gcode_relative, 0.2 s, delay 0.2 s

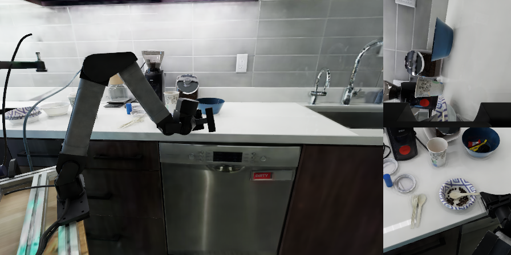R 452 118 40, 68 71 -16, 3 -25 -97, 30. Camera 52 -554 300, 51 78 -35, 83 -55 -1

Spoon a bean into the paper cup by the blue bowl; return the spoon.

G91 G1 X-10.9 Y-12.9 Z31.5 A0.0 B0.4 C-0.1 S29.6
